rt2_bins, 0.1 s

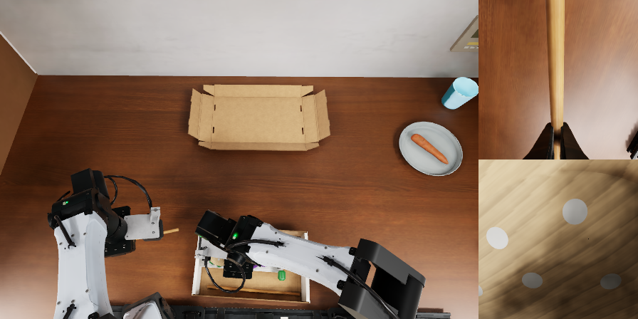R 160 71 42, 4 8 -100, 100 -5 3, 80. L 178 333 114, -1 0 -100, -98 -22 1, 6. Camera 42 55 868, 42 2 -91, 2 -100 -1

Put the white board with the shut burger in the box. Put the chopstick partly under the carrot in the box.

0 128 128 129 129 128 128 153 128 128 128 128 128 128 255
